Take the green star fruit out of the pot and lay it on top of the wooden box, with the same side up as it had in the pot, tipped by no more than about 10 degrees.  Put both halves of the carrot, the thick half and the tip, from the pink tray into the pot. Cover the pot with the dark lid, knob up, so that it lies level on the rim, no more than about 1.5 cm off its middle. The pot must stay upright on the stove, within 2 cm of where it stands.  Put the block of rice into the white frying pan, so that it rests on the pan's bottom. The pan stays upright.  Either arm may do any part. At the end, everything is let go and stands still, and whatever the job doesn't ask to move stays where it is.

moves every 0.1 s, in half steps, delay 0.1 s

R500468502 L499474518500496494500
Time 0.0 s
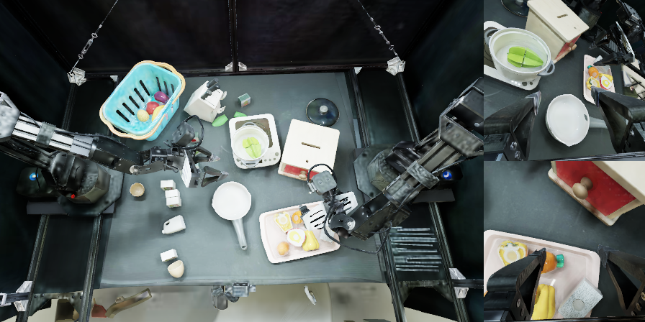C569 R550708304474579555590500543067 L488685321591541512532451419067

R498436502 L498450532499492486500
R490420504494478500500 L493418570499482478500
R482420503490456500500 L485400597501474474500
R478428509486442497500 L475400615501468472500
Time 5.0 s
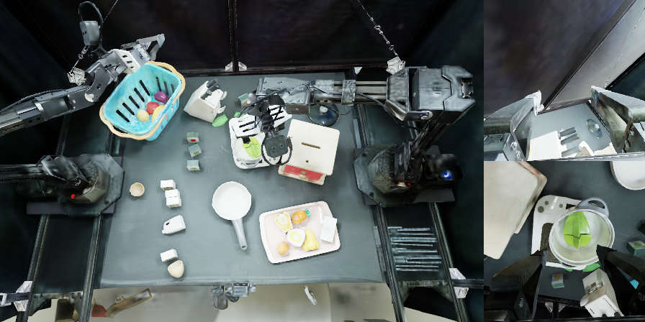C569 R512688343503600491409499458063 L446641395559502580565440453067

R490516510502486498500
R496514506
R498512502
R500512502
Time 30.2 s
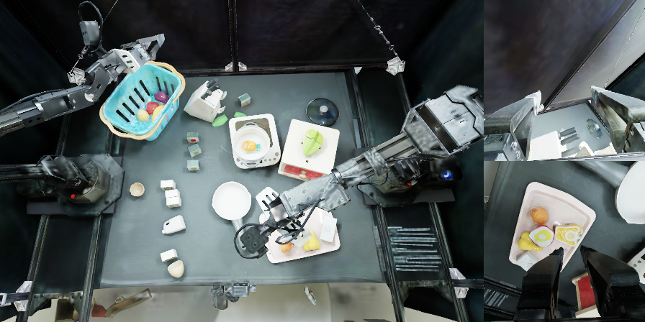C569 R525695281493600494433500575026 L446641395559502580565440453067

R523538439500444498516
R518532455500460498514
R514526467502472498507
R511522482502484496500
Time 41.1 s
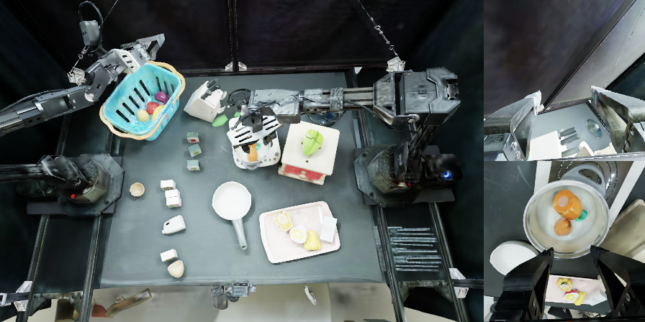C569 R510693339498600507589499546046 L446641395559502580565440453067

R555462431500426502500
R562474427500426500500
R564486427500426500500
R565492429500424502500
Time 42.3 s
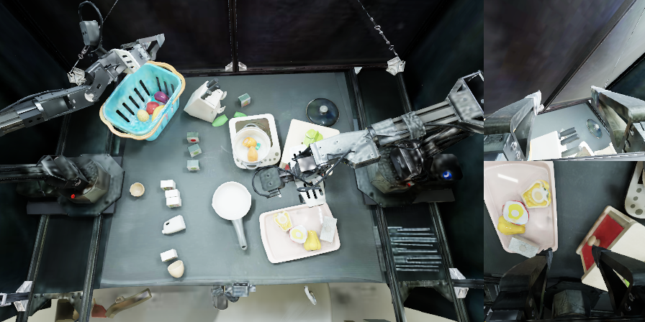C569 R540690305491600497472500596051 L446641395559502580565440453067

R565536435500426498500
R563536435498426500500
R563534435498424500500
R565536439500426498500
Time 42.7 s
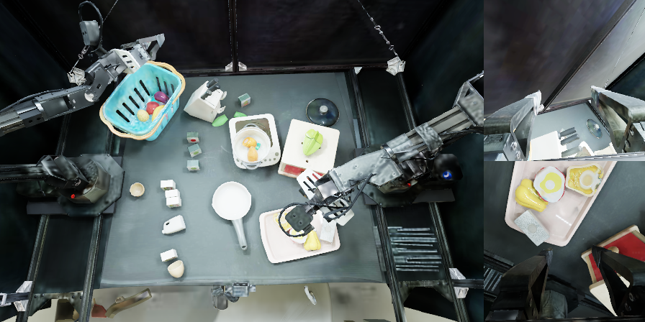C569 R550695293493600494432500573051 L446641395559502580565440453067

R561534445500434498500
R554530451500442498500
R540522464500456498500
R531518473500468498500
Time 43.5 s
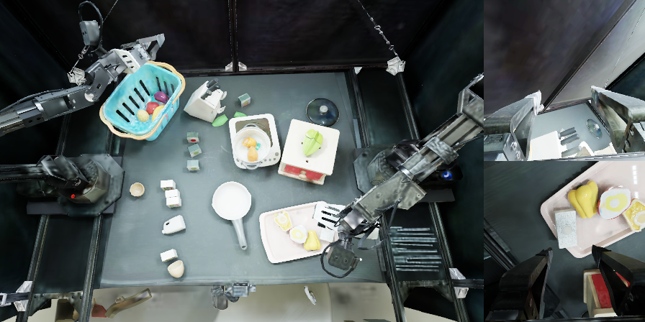C569 R562701281496599491405499533051 L446641395559502580565440453067

R510508498
R508508498
R508508500
R508508500
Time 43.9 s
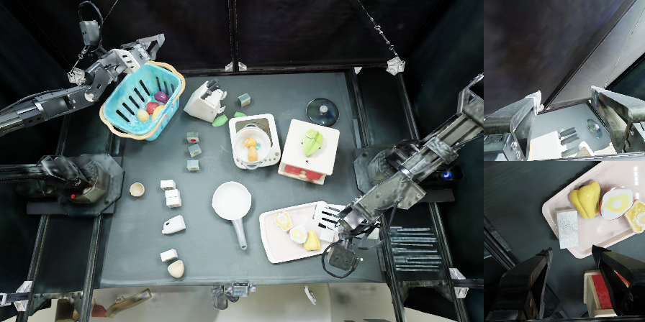C569 R562701281497599491405500532051 L446641395559502580565440453067

R504504498
hold
hold
hold
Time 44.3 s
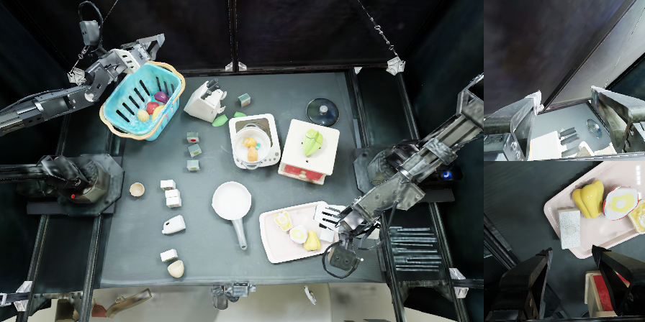C569 R563702281498600491405501532051 L446641395559502580565440453067

hold
R496526496500498502500
R494552492500494502500
R496564496
R498562500
R500550502
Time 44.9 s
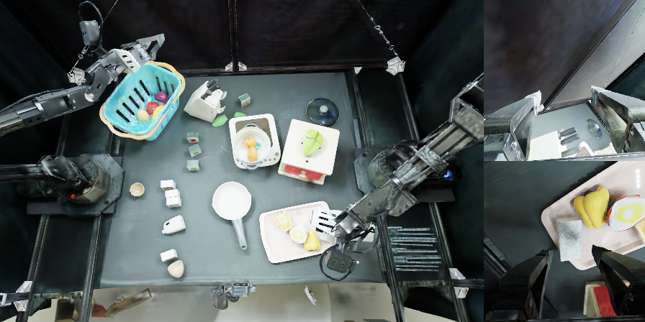C569 R562710280497599490404500529051 L446641395559502580565440453067

R502540502
R502528502
R500518502
R500510502
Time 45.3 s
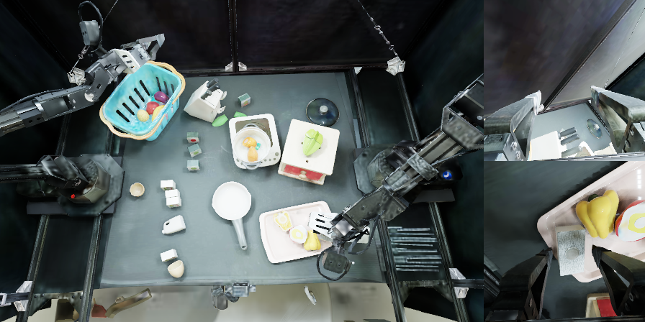C569 R562716280497599490404500529051 L446641395559502580565440453067

R502506504
R502502504
R502500504
R502502504
hold
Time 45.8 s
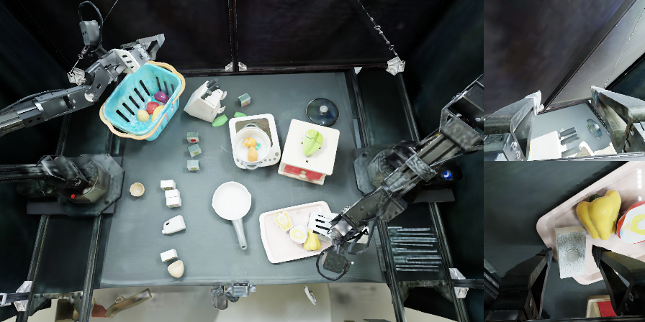C569 R562717280497600490404500529051 L446641395559502580565440453067

hold
hold
hold
R500498502500502498460
R500498500500500500460
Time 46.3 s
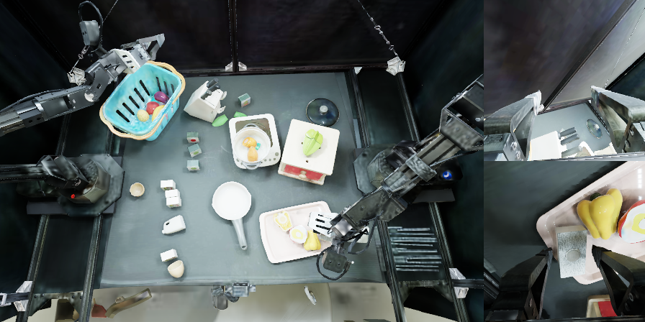C569 R562718280497600491404500529044 L446641395559502580565440453067

R498498500500500500463
R496496498500500500463
R498498500500500500463
R496496498
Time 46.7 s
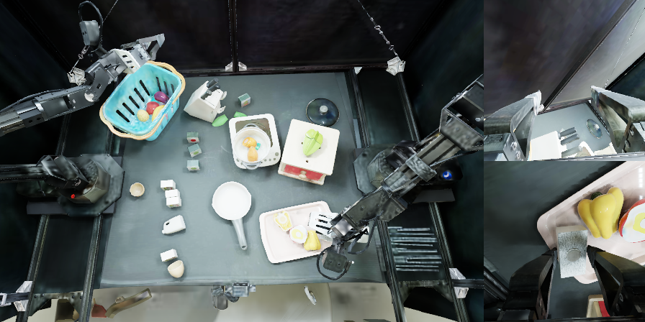C569 R563718280498600491404501529038 L446641395559502580565440453067

R498466500
R498434498
R470400505498506502490
R443384511498510502490
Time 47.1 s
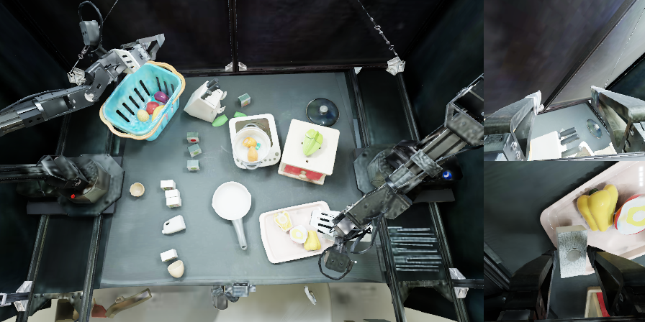C569 R562711281499600492404501529038 L446641395559502580565440453067

R400410529500520502490
R372442538500524502490
R356470545500528500490
R352480547500528500490
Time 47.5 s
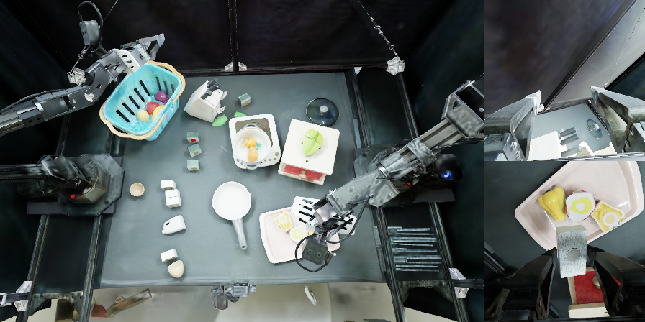C569 R545697285497600492408500539038 L445641395559502580565440453067

R352490547500528500490
R350496547500528502490
R350504547498528502490
R350508547498526502490
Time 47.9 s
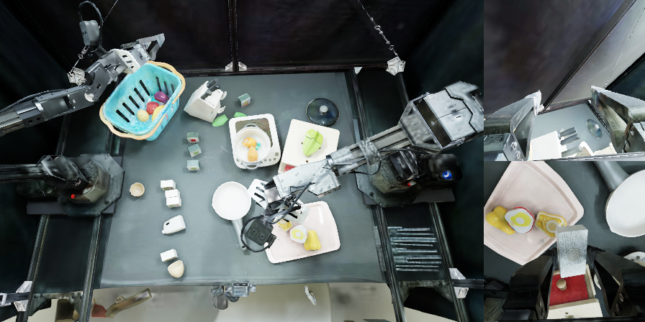C569 R519696293496600492416501554038 L445641395559502580565440453067

R366512542500524502490
R380512536500522502490
R415514524500518502490
R441516517500514504490
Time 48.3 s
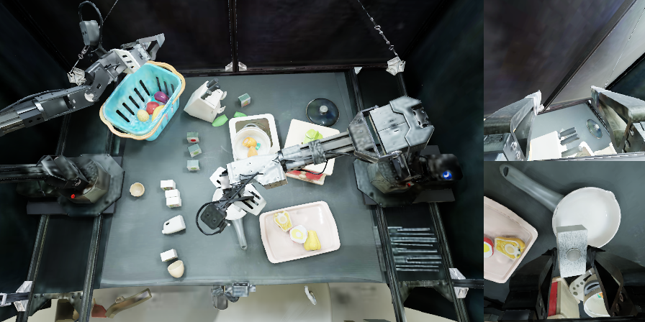C569 R495701301496600493425501566038 L445641395559502580565440453067

R467506510500508504490
R484496503
R490488502
R492486504
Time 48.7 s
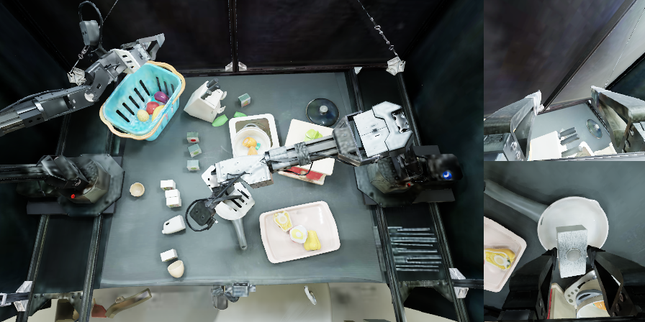C569 R492704302496600493426501567038 L445641395559502580565440453067

R494488504
R494488504
R494488504
R496490502
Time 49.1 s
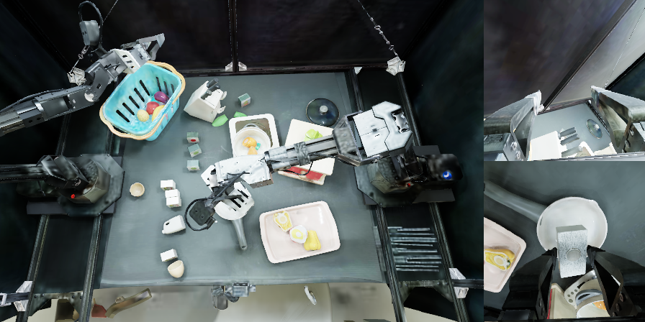C569 R491703302495600493427501568038 L445641395559502580565440453067

R496492500
R498492500
R498494500
R500494500
R500496500
R500494500
R500494500
R500494500
hold
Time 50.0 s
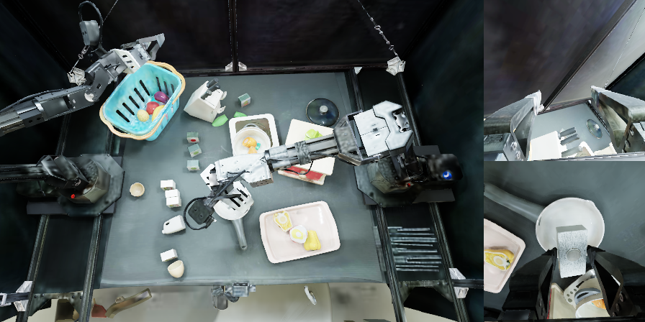C569 R491702302494600493427500568038 L445641395559502580565440453067

hold
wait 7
R496526498
R494552496
R498568496
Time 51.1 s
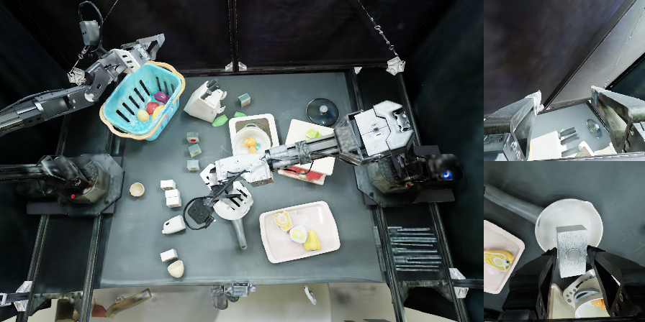C569 R490703302492599493427499568038 L446641395559502580565440453067

R504578496
R506570496500500494490
R508562498500500494490
R508550498
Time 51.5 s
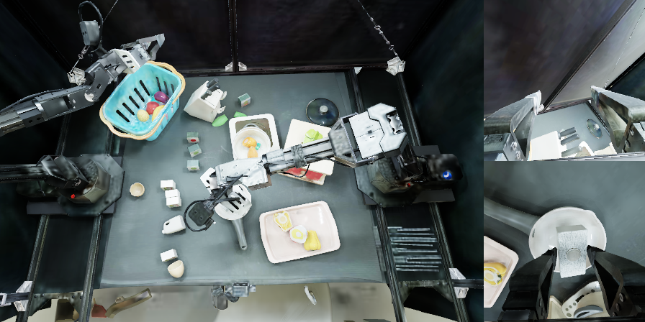C569 R489710302491599493427499568038 L446641395559502580565440453067

R508542498
R510536498500500494490
R510532498500500494490
R510530500502500494490
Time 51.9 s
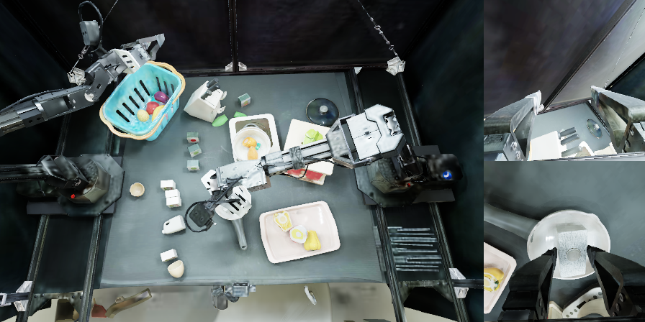C569 R489713301491599492427499569038 L446641395559502580565440453067

R510526500502500494490
R510526500502500494490
R510526498500500494490
R508520500
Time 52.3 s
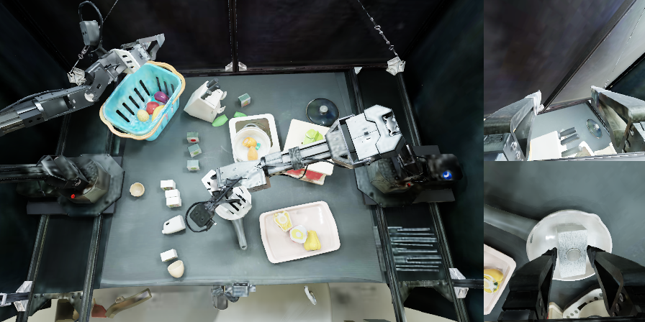C569 R489714302492599493428499569038 L446641395559502580565440453067

R504512500
R502506498
R502504500
hold
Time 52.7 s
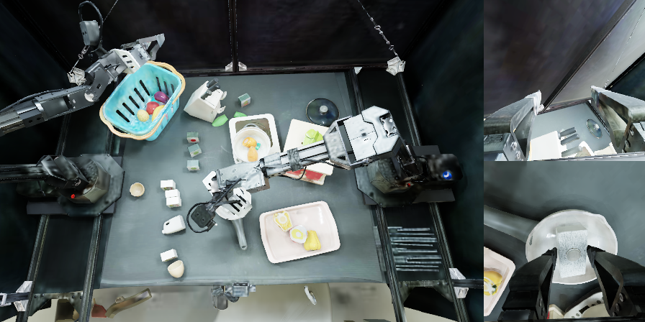C569 R490716302493600493428500569038 L446641395559502580565440453067

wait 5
R500498500500500500514
R500498500502498500512
R500498500502500500510
hold
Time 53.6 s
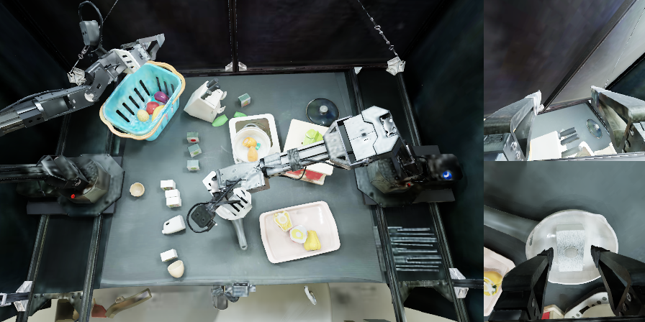C569 R490716302493600493428500569048 L446641395559502580565440453067

R502464502
R502430504
R514392533498510504500
R525366561496520510500
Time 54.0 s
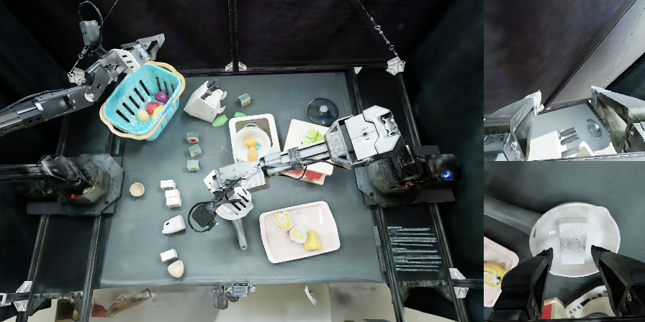C569 R492712302497600494428502569048 L446641395559502580565440453067

R547376596494534510500
R564398617496540510500
R576424624496540510500
R584442624496540510500
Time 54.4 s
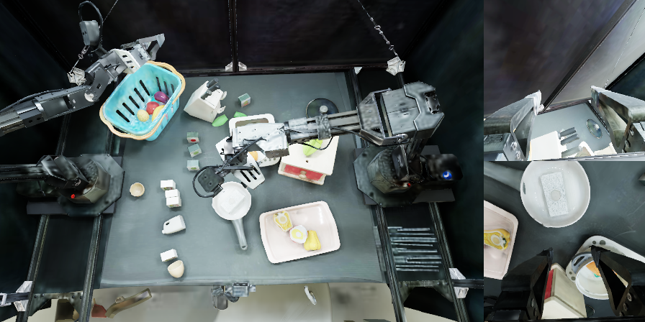C569 R500693318491599492441501581048 L446641395559502580565440453067

R590458622496540510500
R594466621496540510500
R599468617498538510500
R603472611498538510500
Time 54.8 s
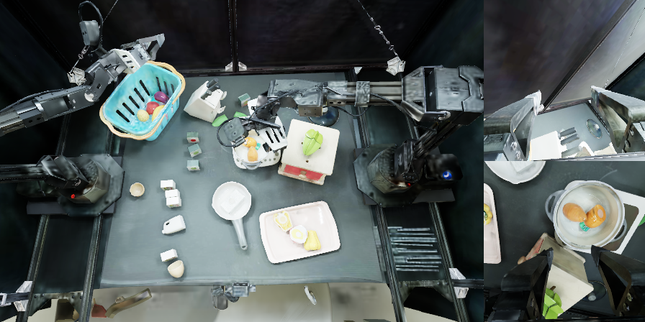C569 R518685344483598493465501594048 L446641395559502580565440453067

R607478607498538510500
R611482605498538510500
R615504602500540508500
R618524594500540508500
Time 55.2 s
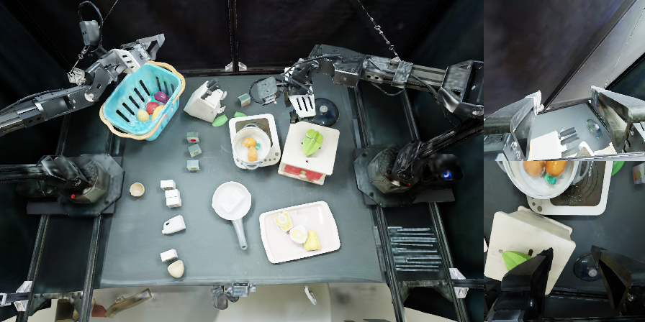C569 R535682361477597496485500599048 L446641395559502580565440453067

R616552584500538508500
R613570575500538508500
R599576565500536508500
R585574556500532508500
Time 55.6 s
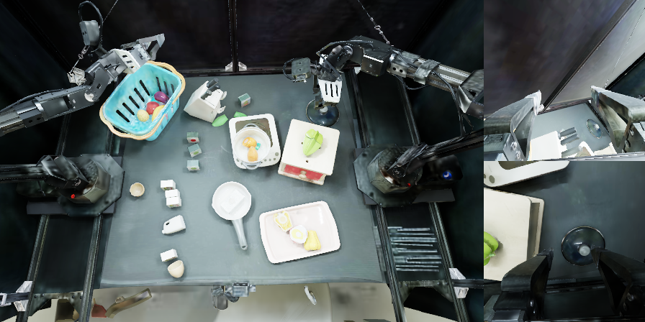C569 R556690377472596503509500600048 L446641395559502580565440453067

R562558539500524506500
R545544528498518502500
R523530513498510500500
R510518504
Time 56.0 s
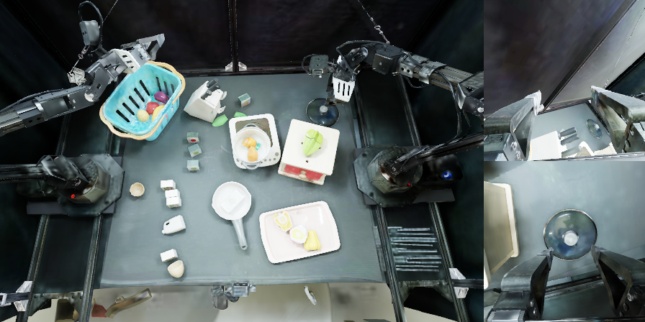C569 R566698384469595508522499597048 L446641395559502580565440453067

R504512500
R502510500
R502510500
R502510500
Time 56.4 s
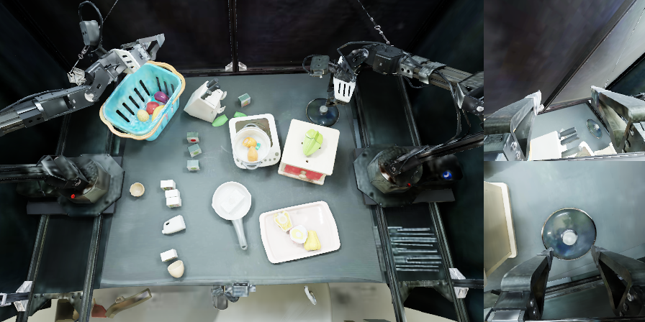C569 R567699384469595508523499597048 L446641395559502580565440453067

R502506500
R502504500
hold
hold
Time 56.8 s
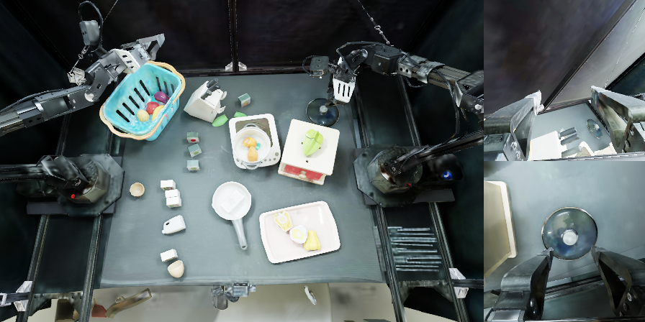C569 R567700384469595508523500597048 L446641395559502580565440453067

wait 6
R498528500
R498554502
R498564502
R498564500
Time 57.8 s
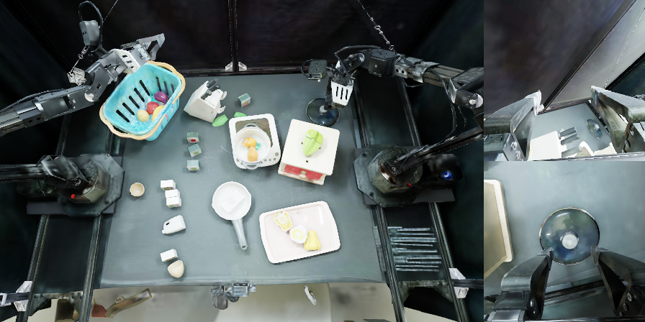C569 R567706385469595507524500597048 L446641395559502580565440453067

R498550498
R498540498
R500530496
R500520496
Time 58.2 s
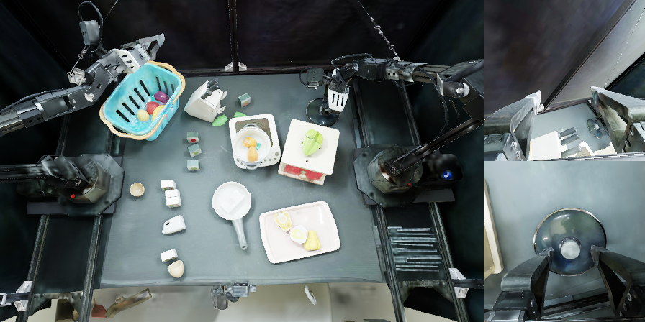C569 R567714385469595508524500597048 L446641395559502580565440453067

R500510498
R498506496
R498504496
R500502496
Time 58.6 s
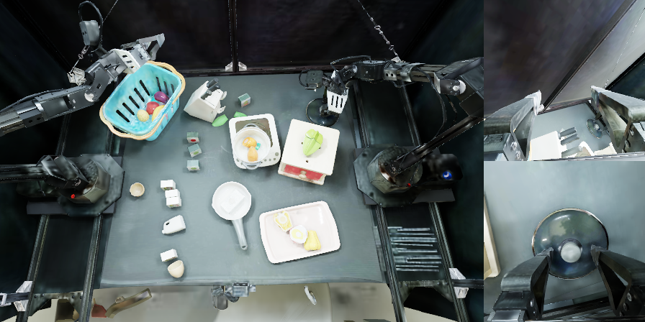C569 R567716385469595508524500597048 L446641395559502580565440453067

R500502496
hold
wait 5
R498498500500498500460
R498498500500500500460
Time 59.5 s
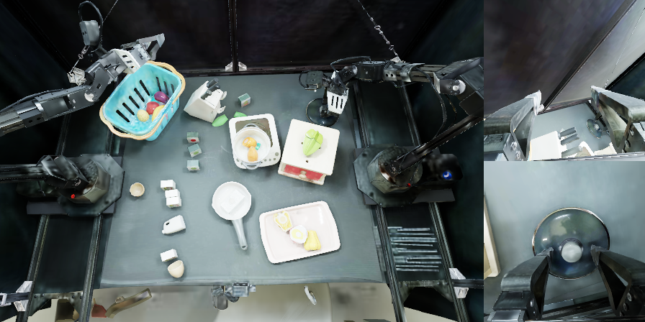C569 R567716385469595508524500597042 L446641395559502580565440453067

R498498500500500500466
R498498500498500500475
R498498500500500500475
R500498500500500500475
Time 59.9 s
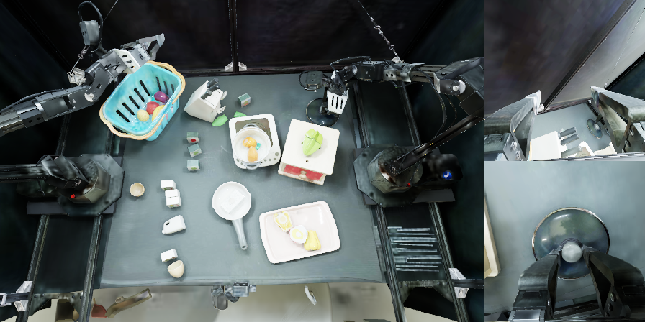C569 R567716385470595507523500597026 L446641395559502580565440453067

R498468502
R498436502
R482392501
R468366498
R434366489
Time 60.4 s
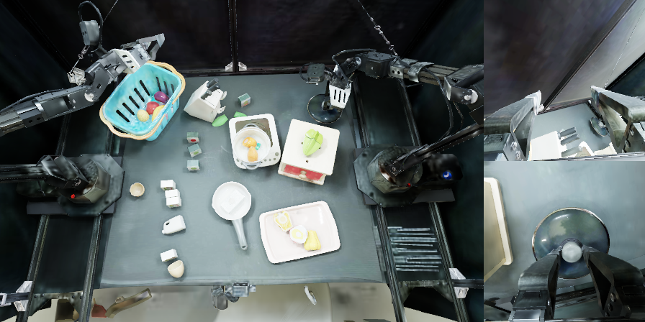C569 R566705384470595506524502597026 L446641395559502580565440453067

R411380482
R387402469
R378418460
R370450448
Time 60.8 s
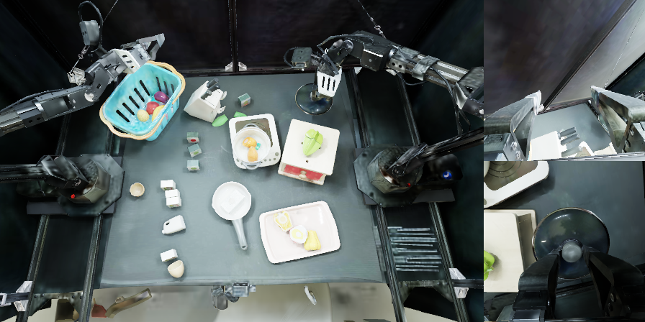C569 R550686379470595506524501597026 L446641395559502580565440453067

R367472440
R371490428
R374494422
R388500417
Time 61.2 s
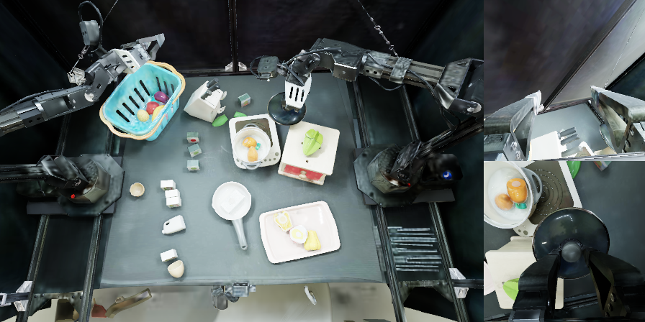C569 R528682366471596506524501597026 L446641395559502580565440453067

R400502415
R416504422
R427502430
R442514451
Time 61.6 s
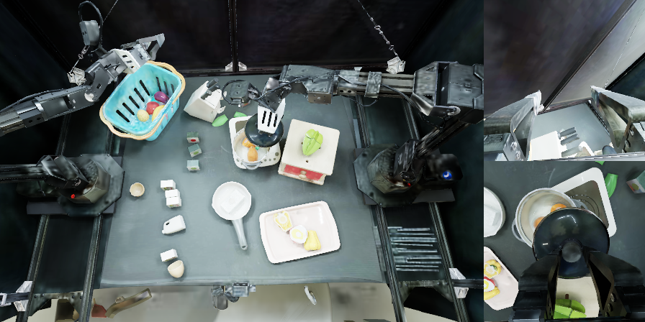C569 R512685350472596506523501597026 L446641395559502580565440453067

R452526464
R469532484
R482530497
R492524504
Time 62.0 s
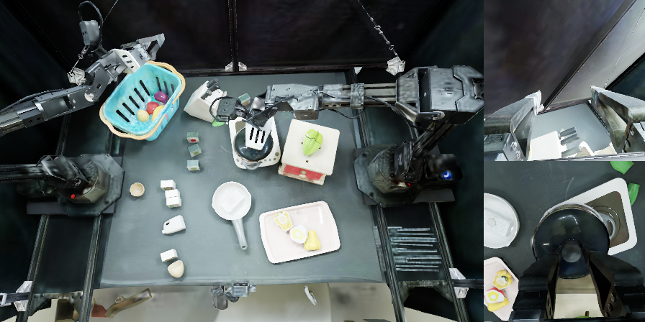C569 R505691343471596506523501597026 L446641395559502580565440453067

R496518504
R498508506
hold
hold
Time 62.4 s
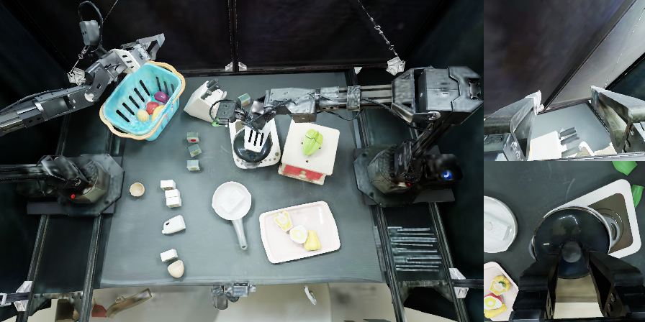C569 R504694343470595506523501597026 L446641395559502580565440453067

R500500504
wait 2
R500498504
R498500504
R500500504500500502516
R500498504500500502516
R500498504502502502513
R500496506
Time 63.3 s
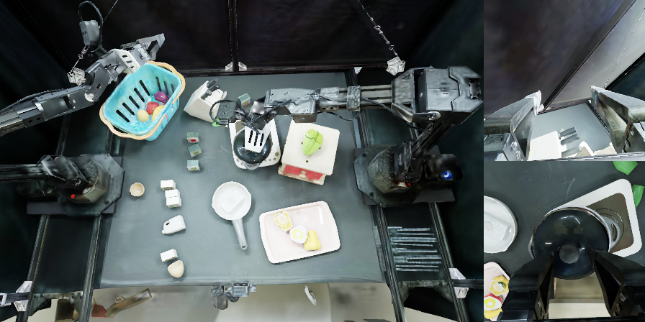C569 R504694343470595506523501597040 L446641395559502580565440453067

R502470504
R504444500
R528416497
R551398490
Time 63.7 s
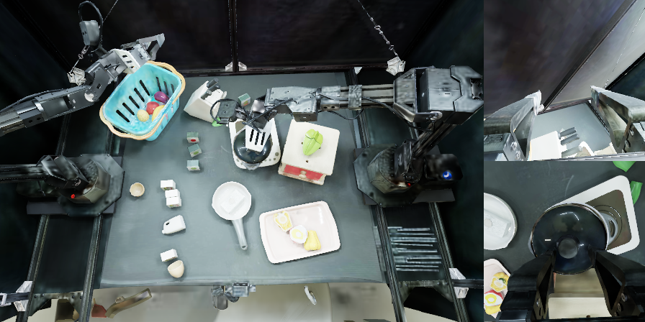C569 R506691343472596506523500597040 L446641395559502580565440453067

R567416489
R575444488
R561468491
R546476494
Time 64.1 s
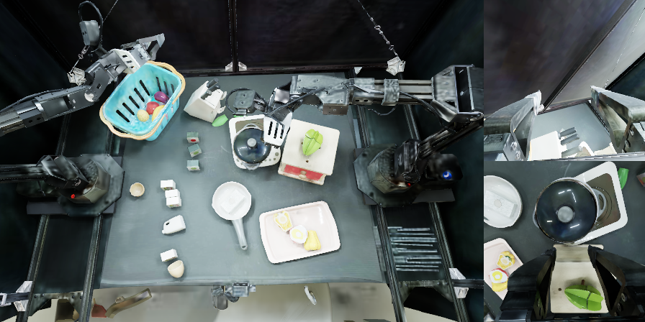C569 R517678341470595507523500597040 L446641395559502580565440453067

R524486497
R512492501
R504496500
R504496502
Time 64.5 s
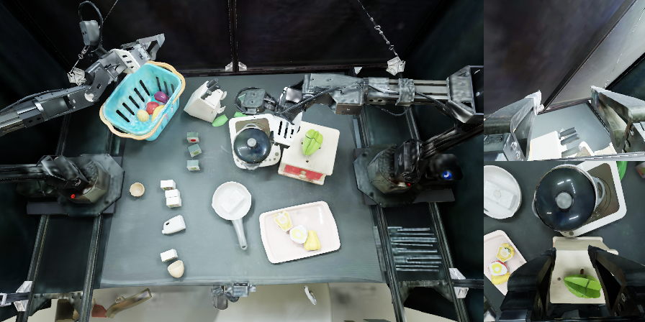C569 R521677340470595507523500597040 L446641395559502580565440453067

R502494502
R502494502
hold
R500496502
hold
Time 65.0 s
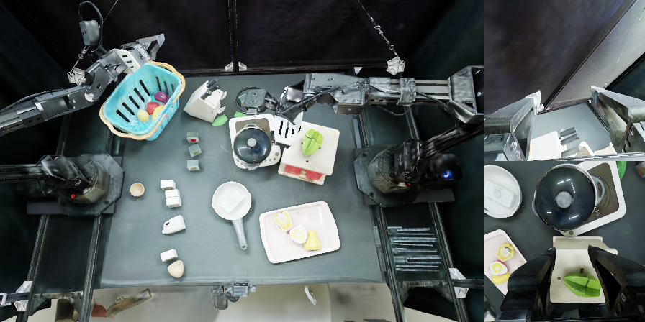C569 R521676340470595507523500597040 L446641395559502580565440453067

hold
hold
hold
hold
